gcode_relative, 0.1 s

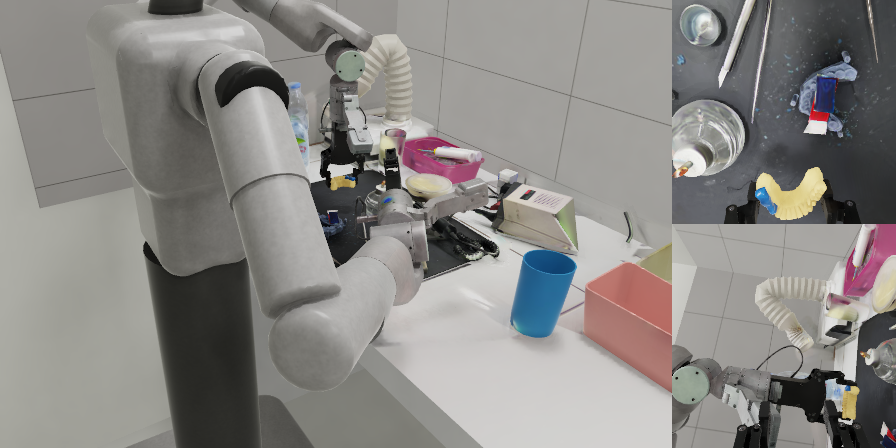R 353 -55 193, 56 83 4, 17 -6 -98, 45. L 371 153 88, 1 4 -100, -96 27 0, 52. Camera -266 -888 638, 45 75 -48, 86 -51 0

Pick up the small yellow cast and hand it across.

T1 G91 G1 X0.0 Y0.0 Z0.0 A0.0 B0.0 C0.0 S46.1
T2 G91 G1 X1.0 Y-13.8 Z12.7 A-4.0 B0.6 C-0.8 S11.5
